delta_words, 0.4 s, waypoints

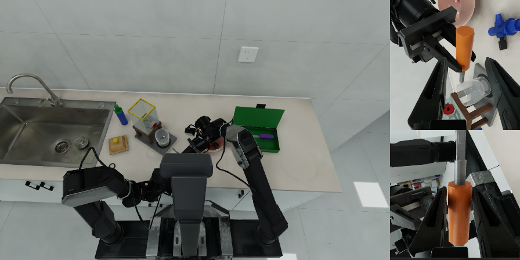R -49 845 376, -81 34 -47, 31 94 15, 22. L -56 816 310, 54 46 70, -24 89 -39, 40. Camera 981, 1 85 52, 100 -1 0

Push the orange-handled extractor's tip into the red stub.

R close 22 L right 32 down 24 away 35 tipaway 0 open 1
